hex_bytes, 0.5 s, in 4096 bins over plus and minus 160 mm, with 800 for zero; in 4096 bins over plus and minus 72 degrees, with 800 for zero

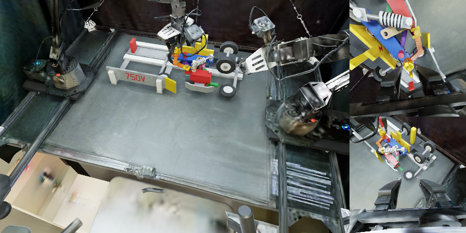R 233 497 578, -35 71 61, 86 -1 51, 44. L -2 551 735, 2 100 1, -71 2 -70, 32. Camera 708, -1 81 59, 100 1 0

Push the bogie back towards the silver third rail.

80080080080080080040E80E7D266481780A803412
